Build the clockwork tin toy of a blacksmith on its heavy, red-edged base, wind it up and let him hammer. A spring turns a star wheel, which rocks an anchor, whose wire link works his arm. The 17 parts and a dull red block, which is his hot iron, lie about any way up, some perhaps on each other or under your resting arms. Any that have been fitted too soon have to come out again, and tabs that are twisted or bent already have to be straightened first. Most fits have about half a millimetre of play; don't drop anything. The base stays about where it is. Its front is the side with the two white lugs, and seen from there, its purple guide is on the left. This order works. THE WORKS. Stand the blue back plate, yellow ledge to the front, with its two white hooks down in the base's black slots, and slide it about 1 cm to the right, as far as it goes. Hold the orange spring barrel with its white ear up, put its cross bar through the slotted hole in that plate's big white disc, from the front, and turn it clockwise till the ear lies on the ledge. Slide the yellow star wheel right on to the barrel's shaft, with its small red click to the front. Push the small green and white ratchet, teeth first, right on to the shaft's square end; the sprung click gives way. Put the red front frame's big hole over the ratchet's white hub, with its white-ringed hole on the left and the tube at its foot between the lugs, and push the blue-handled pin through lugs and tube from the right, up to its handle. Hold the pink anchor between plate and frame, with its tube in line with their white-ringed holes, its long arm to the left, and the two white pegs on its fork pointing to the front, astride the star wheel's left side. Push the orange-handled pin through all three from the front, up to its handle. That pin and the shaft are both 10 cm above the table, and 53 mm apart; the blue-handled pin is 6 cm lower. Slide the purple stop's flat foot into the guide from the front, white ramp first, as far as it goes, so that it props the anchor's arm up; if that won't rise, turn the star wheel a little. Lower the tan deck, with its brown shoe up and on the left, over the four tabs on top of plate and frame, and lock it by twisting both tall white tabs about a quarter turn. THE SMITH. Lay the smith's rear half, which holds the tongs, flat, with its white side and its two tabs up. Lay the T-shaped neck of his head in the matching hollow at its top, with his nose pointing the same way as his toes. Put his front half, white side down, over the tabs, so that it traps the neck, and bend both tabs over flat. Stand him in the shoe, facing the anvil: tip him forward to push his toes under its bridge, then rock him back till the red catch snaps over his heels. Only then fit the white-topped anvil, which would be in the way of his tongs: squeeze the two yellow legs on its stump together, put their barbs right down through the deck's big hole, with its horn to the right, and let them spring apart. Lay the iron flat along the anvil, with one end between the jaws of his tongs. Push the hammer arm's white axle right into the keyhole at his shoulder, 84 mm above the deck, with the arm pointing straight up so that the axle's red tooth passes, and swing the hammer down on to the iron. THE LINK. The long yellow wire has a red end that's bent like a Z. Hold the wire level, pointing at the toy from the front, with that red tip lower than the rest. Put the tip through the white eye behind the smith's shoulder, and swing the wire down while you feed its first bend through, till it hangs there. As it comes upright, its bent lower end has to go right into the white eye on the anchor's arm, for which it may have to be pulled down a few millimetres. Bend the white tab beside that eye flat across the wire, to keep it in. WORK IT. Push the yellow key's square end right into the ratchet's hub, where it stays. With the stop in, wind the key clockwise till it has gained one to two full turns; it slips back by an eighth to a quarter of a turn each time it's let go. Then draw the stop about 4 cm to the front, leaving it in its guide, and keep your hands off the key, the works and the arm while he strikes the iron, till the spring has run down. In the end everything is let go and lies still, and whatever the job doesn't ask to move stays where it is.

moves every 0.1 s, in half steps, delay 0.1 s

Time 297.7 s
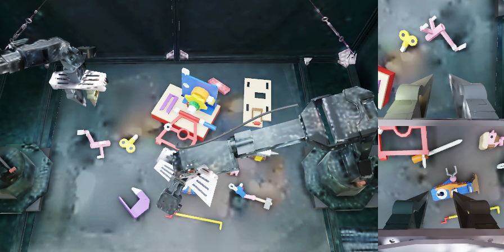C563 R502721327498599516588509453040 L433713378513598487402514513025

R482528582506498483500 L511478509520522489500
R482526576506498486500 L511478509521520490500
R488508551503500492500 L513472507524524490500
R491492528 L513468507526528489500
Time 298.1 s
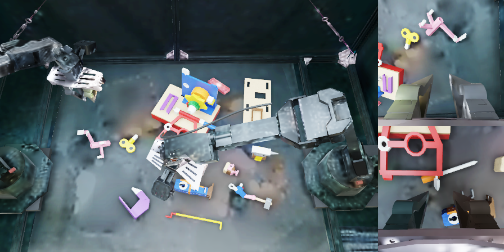C563 R499729339509598519589500455040 L434708379518598498405518526025

R496482513 L514464509530530488500
R494480508 L513464507530528488500
R496480510 L513462507533528488500
R496480510 L514460506533530488500
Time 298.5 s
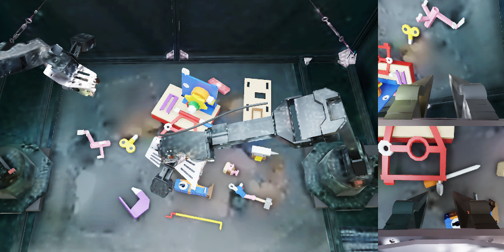C563 R499730340511597520589499455040 L435701380527596511412519544025

R497484508 L514458506533530490500
R497486506 L513458504533528490500
R497486503 L511460503530526490500
R499488501 L511466503527522493500
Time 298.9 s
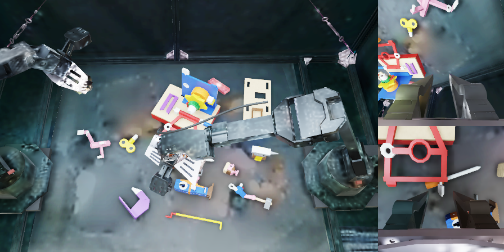C563 R499729341511597520589499455040 L436693381536590524422515561025

R500492500 L511474503523518495500
L510486501514512497500
L510490501510510499500
L510490501510510499500
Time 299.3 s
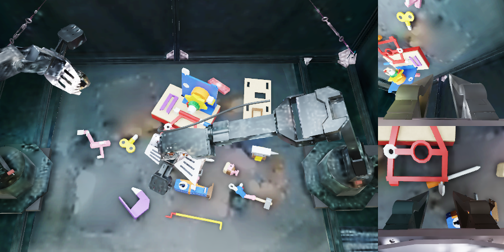C563 R498728341510598520589500455040 L436688381542585532428510569025

L511490500513512499500
L510488501513512499500
L510488501513512499500
L510490501510510499500
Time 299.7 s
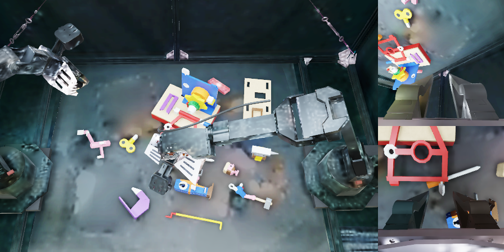C563 R498728341509598520589501455040 L436685380545582535432506573025

L510498501507508499500
L511502503503506500500
L511504503
L511506503
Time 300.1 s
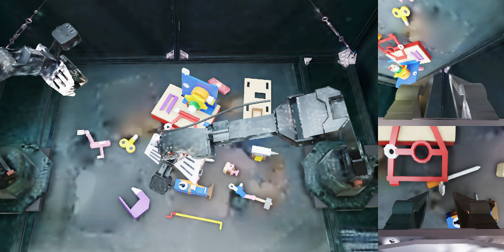C563 R498728341509598520589501455040 L436684380547580537434504575025

L510506504
L510506504
L508504503
L507502501
L506498500
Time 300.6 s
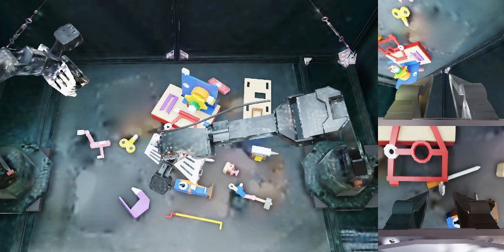C563 R498728341509598520589501455040 L437685381547581536435504576025

L503496500
L501494501
L501494501
L501496501
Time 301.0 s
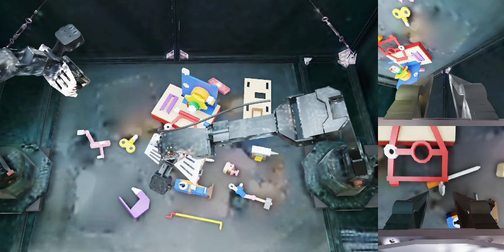C563 R498728341509598520589501455040 L437685381547580536435504576025

hold
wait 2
R501514504
R503524506
R504522504
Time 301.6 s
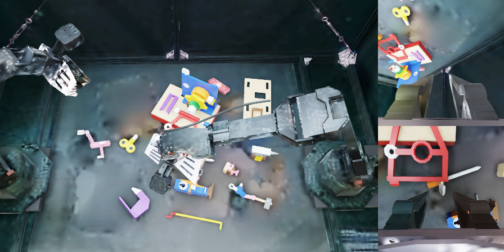C563 R498728341509598520589501455040 L437684381547580536435504576025

R504526504
R504530504
R507534504
R507528501
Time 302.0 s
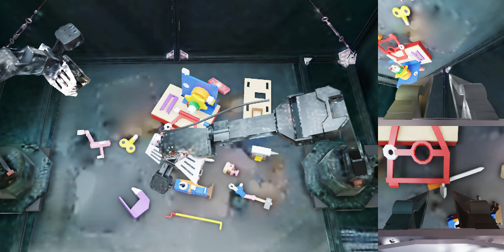C563 R498730342508598519589502455040 L437684381547580536435504576025

R506528503
R507530501
R508534503
R507534504
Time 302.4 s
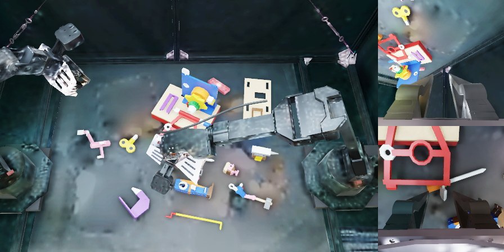C563 R499732343508598519589502455040 L437684381547580536435504576025

R507528504
R507522501
R506518500
R507518499
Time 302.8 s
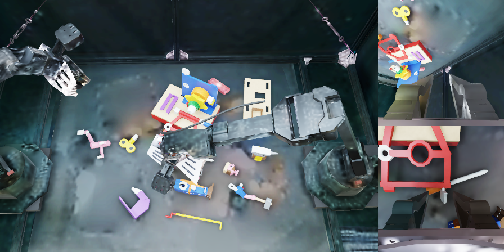C563 R499734343508598519589502455040 L437684381547580536435504576025

R507518499
R506516500
R504514499
R503508497
hold
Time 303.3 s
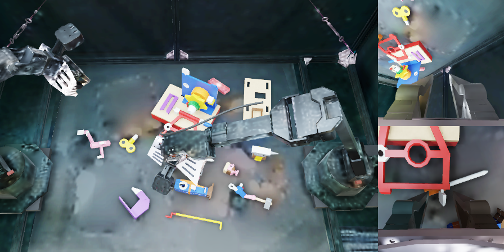C563 R499736343509598519589501455040 L437684381547580536435504576025

hold
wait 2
R500500500500502500495
R500500500500502500495
R499500499500500500494
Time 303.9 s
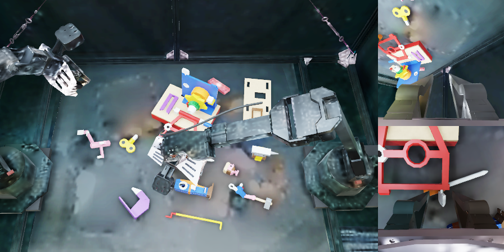C563 R500736343510598519589500454037 L437684381547580536435504576025

R499498499501500501494
R499498499501500501494
R499498499500500500494
R499498499500500500494
